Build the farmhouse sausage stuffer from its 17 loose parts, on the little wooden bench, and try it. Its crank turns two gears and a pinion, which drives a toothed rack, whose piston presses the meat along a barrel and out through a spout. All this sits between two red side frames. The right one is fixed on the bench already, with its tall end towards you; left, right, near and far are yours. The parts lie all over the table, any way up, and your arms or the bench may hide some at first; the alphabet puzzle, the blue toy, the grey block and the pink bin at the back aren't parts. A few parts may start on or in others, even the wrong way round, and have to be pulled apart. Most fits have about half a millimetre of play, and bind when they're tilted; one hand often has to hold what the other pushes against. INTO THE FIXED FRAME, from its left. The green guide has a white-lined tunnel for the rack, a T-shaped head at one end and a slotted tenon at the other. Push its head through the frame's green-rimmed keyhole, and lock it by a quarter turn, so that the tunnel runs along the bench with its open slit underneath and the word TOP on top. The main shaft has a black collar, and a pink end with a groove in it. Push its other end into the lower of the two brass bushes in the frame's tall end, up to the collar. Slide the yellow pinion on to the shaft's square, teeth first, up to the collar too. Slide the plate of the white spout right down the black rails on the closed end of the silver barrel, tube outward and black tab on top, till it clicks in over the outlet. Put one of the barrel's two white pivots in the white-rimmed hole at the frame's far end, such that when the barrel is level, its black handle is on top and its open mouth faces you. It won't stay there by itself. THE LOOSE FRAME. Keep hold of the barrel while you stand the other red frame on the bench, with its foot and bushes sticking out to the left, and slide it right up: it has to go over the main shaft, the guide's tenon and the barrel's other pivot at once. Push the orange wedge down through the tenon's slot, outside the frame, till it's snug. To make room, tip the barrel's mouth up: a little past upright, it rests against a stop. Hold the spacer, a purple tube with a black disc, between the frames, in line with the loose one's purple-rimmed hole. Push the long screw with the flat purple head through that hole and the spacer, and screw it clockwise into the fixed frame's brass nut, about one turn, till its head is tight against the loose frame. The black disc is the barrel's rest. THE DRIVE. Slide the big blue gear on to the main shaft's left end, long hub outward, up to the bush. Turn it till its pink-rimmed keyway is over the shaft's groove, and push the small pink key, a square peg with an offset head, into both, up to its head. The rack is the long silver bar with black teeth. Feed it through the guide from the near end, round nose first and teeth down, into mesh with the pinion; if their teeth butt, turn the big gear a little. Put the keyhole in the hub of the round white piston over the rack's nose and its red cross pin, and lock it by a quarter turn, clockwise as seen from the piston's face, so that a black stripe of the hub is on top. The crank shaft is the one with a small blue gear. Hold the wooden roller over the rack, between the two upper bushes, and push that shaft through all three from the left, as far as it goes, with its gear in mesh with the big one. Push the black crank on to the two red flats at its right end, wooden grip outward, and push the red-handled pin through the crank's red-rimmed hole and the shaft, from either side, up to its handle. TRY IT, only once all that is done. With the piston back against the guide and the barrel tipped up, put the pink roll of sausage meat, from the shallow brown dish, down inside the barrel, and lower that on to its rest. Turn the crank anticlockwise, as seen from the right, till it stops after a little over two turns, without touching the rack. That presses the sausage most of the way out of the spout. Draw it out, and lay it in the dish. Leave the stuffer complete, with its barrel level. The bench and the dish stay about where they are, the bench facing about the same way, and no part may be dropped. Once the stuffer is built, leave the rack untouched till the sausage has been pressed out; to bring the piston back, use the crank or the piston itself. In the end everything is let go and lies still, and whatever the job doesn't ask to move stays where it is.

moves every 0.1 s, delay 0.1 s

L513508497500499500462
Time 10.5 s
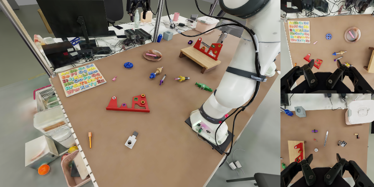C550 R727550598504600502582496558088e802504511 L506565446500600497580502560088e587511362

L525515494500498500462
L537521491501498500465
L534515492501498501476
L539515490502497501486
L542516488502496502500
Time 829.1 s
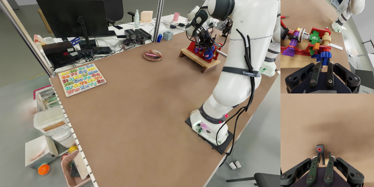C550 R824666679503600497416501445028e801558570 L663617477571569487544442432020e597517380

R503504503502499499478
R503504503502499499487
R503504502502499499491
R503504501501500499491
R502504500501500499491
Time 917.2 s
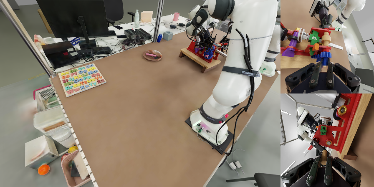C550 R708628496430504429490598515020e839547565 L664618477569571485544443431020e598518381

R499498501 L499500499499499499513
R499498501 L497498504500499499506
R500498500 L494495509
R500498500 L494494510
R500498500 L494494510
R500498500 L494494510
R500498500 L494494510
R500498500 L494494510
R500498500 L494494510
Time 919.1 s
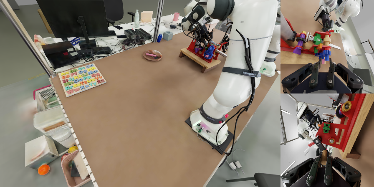C550 R710625493430503428490598514020e842545563 L655609480572568486543440432034e596517380

R503477494 L495497494500501503500
R502479497 L497500494500501503500
R500484499e507484487 L498501494500501503500
R499487501500501497490e504485489 L498501494500501503500
R499490502499500497490 L498501494500501503500
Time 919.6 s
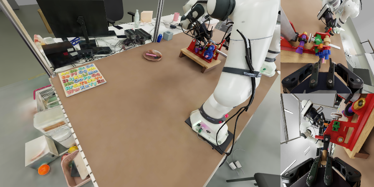C550 R712616490430503428488598515020e846541559 L654607481572568486543440432034e596517379

R499491502499500497490 L498501494500501503500
R499494502499500497490 L498501494500501503500
R499495502499500497490 L498501494500501503500
R499494502 L498502494500501503500
R499493503 L498503495
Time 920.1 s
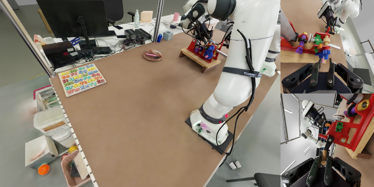C550 R711613490430504428488598516020e848538557 L654606480572568486543441432034e596517379

R499494502 L498504496
R499496502e498491494 L499503497
R499498502e498492495 L499503499
R499498502 L499503499
R499498502 L499502500
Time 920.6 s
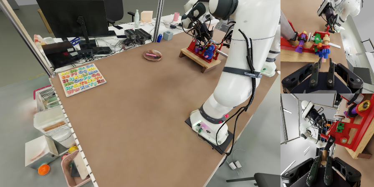C550 R711612490430504428489598516020e848537556 L653606479571569485543442431034e596516378

R499498502 L499502500
R499498502 L499502500
R499498502 L499502500
R499498502 L499502500
R500499502 L499502500
R500499502 L499502500
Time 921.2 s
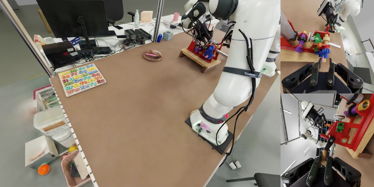C550 R711612490430504428490598515020e847536555 L653607479570569485543442431034e596516378

hold
hold
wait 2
R499496503
R498492504
R497489506
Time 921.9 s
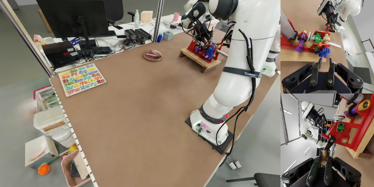C550 R711611491431504428490598515020e847535554 L653607479570570485543441431034e596516378

R496488507
R497491506
R497492506
R497493506
R497493506
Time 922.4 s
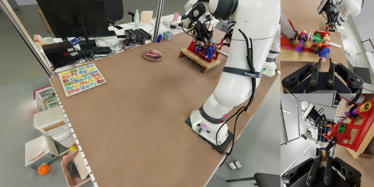C550 R711610491431505428491598516020e848533553 L653607479570570485543441431034e596516378

R498493506
R498493506
R498493506
R498493505
R498493505
R498493505
R498494505
R498494505
R498494505
R499496504
R499498502
R499499502
R499499502
R499499502
R499499502
R499499502
R499499502
R499499502
R499499502
R499499502
R499499502
R499499502
R499499502
R499499502
R499499502
R499499502 L488505505497493502512
R499499502 L476511510495485504512
R499499502 L466516513493480505509
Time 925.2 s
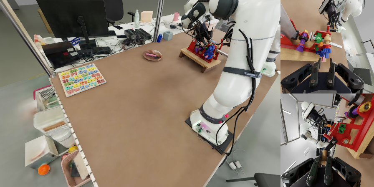C550 R711610491431505428492598515020e848533553 L651608480570570487547441434041e596516378

R499499502 L462517514492477506500
R499499502 L462517513491476505500
R499499502 L463516513491476505500
R499499502 L464516513491476505500
R499499502 L465517513491476505500
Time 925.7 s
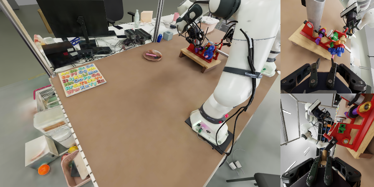C550 R711610491431505428492598515020e848533553 L636615486565576500568441457046e595516377

R499499502 L465518513491476505500
R499499502 L465519513491476506500
R499499502 L465519513491477506500
R499499502 L465520513491477506500
R499499502 L465520514491477506500
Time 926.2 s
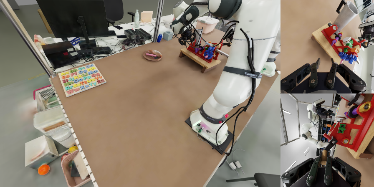C550 R711610491431505428492599515020e848533553 L621621492557581511582444487046e594516377

R499499502 L465522515491476505500
R499499502 L465524516490476505500
R499499502 L465526517490476505500
R499499502 L465527518490476504500
R499499502 L465527521491477504500
